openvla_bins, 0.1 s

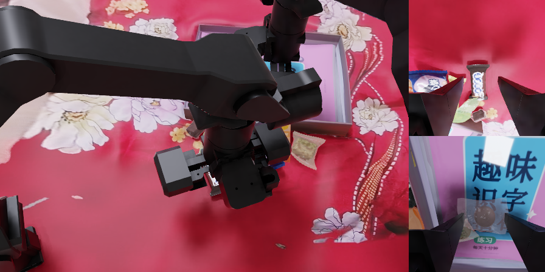R 137 -107 659, 2 51 86, 10 -86 51, 58. L 23 63 535, -4 50 87, -94 27 -20, 52. Camera 549, 0 -49 -87

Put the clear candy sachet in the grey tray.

128 128 129 127 129 129 165 128 128 128 128 128 128 158
